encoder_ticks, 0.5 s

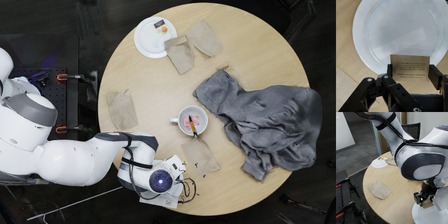R joints -43 42 13 -111 -17 151 -97, 522 -294 59, -2 2 -100, -97 23 2, 61. Camera 552 -211 1381, 0 12 -99, 100 -4 0
1557,2527,2197,783,1856,3763,949,61

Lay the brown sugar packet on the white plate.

1569,2582,2179,826,1842,3787,953,45
